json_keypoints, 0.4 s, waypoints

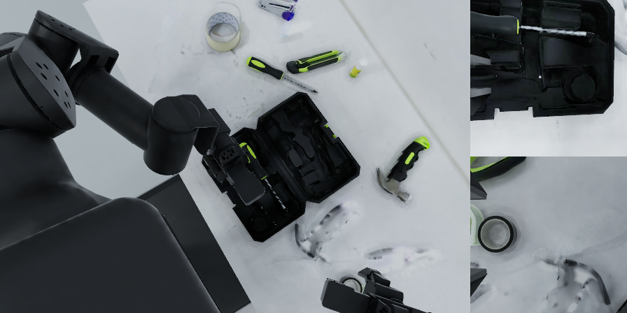R 312 -255 68, -3 3 -100, 75 66 0, 73. L 211 106 33, 2 -30 -96, -100 -6 0, 25. Camera 167 25 859, 8 14 -99, 86 -51 0
{"right": {"points": [315.1, -259.1, 188.0, 276.9, -285.5, 68.0, 346.9, -224.5, 68.2]}, "left": {"points": [208.4, 141.9, 147.9, 188.0, 105.0, 33.3, 233.1, 107.8, 33.3]}}

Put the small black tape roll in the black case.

{"right": {"points": [314.4, -257.6, 156.8, 275.8, -284.1, 36.9, 345.9, -223.0, 36.9]}, "left": {"points": [209.7, 142.7, 175.3, 188.3, 105.7, 60.7, 235.6, 108.7, 60.7]}}
